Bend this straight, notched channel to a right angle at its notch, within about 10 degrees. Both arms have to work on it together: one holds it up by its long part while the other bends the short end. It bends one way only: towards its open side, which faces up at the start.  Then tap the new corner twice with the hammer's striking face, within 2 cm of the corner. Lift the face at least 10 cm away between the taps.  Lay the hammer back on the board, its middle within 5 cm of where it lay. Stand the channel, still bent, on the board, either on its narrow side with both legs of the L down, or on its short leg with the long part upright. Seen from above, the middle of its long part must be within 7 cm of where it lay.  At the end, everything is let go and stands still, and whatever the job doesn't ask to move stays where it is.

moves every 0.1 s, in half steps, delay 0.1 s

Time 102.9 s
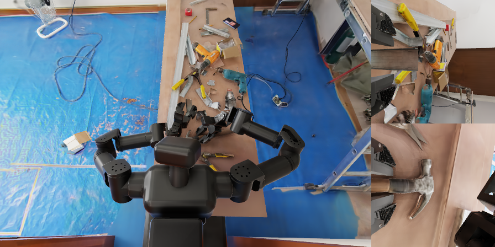C562 R512795377440578486476499597033e611722329 L501768423532522592594501467050e397747341

R509488503 L492492491
R515480506 L492490479
R516472509 L492488477
R514468510 L492488479
R514466508 L492486479
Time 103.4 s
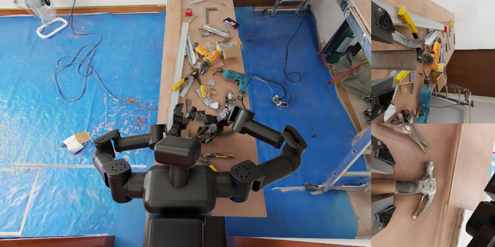C562 R515792377440579485476500597037e612720328 L499765420531521593595500468055e395746340

R514468508 L491486481
R511468506 L493482483
R509466507 L493476485
R509466507 L494472487
R509466507 L492470489
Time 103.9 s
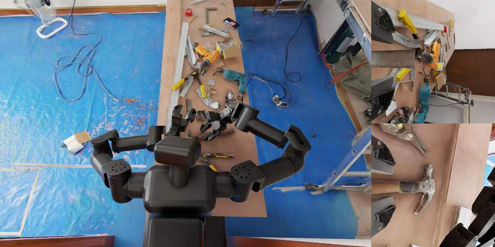C562 R518786378440578485476500597037e613717326 L498761415531521593595500468055e393745340

R507474505 L495478493
R503474506 L495476495
R503470504 L495472495
R505466505 L495466495
R505466505 L495466495
